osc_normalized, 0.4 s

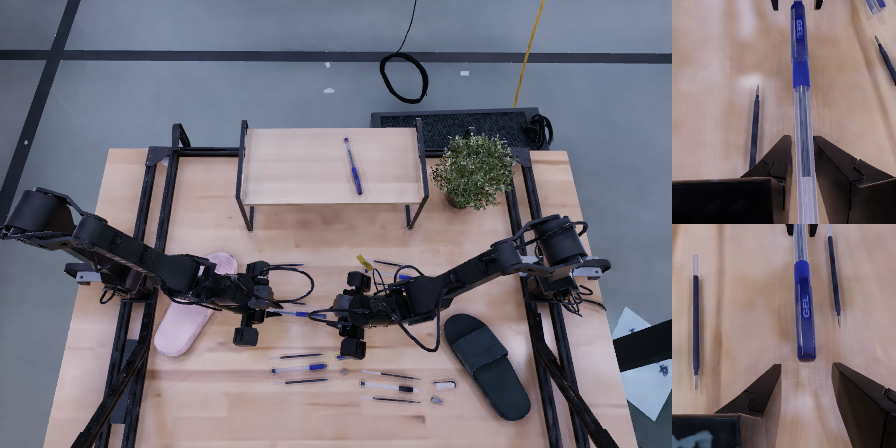R -71 20 43, 8 70 -71, 99 -10 1, 25. L -59 139 47, -6 -68 -73, -100 10 0, 9. Camera -300 20 1051, 41 -1 -91, 0 -100 1

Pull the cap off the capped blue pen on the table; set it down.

[0.007, 0.102, -0.018, 0.000, 0.000, 0.000, 0.34, 0.000, 0.000, 0.000, 0.000, 0.000, 0.000, 1.00]
